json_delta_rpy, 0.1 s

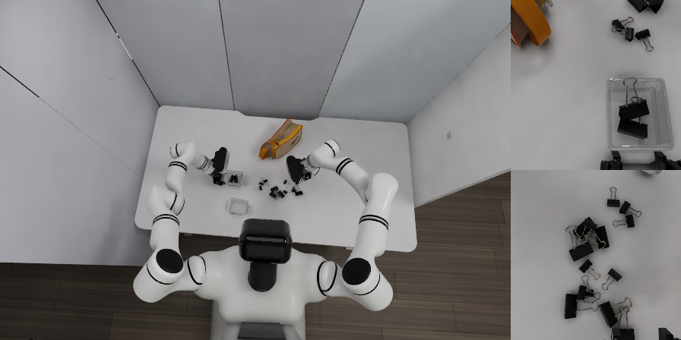R 417 -163 76, 12 9 -99, 94 29 14, 46. L 393 174 17, 0 -33 -94, -100 8 -2, 39. Camera 15 12 1276, 32 2 -95, 4 -100 0

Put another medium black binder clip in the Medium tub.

{"right": {"position": {"x": 0.3, "y": -4.1, "z": -0.3}, "rotation": {"roll": -0.2, "pitch": -0.1, "yaw": -0.2}, "grip": 0.76}, "left": {"grip": 0.00}}
